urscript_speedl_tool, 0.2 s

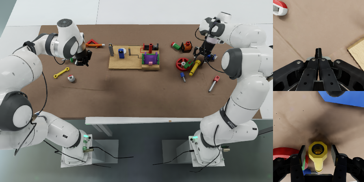R 426 1027 700, -25 90 -36, 82 0 -57, 56. L -338 905 609, 1 100 1, 66 -1 75, 1. Camera 1049, -2 91 42, 100 2 0

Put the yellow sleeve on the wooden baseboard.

speedl(in_tool([0.000, 0.000, 0.000, 0.00, 0.00, 0.00]), a=5) # right
rq_move(214) # right
speedl(in_tool([0.000, 0.000, 0.000, 0.00, 0.00, 0.00]), a=5) # left
rq_move(255) # left
